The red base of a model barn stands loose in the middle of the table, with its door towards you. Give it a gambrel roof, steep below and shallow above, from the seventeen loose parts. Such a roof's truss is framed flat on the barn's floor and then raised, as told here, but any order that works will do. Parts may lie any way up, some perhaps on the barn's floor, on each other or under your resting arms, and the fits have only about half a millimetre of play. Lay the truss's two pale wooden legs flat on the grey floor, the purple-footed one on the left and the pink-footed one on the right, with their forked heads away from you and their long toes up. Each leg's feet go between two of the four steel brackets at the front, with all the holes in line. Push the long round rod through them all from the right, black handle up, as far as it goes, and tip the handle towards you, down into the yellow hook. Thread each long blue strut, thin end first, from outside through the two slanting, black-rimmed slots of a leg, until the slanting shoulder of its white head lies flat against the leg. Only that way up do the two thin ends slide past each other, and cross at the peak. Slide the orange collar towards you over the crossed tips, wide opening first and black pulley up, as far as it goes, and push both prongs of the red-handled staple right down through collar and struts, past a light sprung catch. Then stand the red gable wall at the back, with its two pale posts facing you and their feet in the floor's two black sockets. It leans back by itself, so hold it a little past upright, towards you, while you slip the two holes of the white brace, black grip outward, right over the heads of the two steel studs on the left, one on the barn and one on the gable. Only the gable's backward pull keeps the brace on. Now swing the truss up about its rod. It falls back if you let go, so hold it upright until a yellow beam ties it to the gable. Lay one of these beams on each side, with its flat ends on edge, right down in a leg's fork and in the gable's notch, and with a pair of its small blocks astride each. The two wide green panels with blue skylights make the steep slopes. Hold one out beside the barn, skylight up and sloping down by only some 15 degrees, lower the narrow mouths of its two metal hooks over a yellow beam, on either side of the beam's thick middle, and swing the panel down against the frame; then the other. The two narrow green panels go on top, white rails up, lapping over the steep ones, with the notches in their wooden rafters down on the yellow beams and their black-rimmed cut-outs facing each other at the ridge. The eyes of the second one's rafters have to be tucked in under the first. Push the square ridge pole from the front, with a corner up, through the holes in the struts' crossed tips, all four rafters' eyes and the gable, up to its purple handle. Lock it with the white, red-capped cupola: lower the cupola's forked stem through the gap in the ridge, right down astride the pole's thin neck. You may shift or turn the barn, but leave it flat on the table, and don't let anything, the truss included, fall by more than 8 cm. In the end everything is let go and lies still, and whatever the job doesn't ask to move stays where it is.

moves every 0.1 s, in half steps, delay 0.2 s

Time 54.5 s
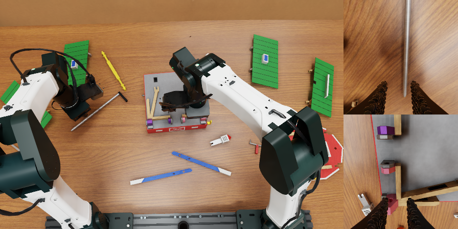C569 R516674318498600501491498600021 L421688322499600505567505426029

L505530487497498501500
L503530486
L503534484
L503536484
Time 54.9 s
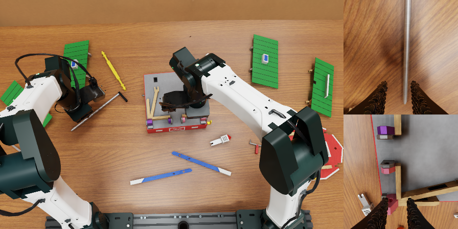C569 R516674318498600501491499600021 L422690322498600508566507425029

L503540484494498500500
L504540482494498500500
L506538477490498499500
L506536477490498499500
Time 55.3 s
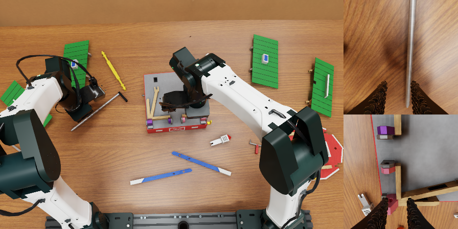C569 R516674318498600501491499600021 L421691324497599510566510426029

L505534479490498499500
L506534477490498499500
L505534479490498499500
L505528480490498499500
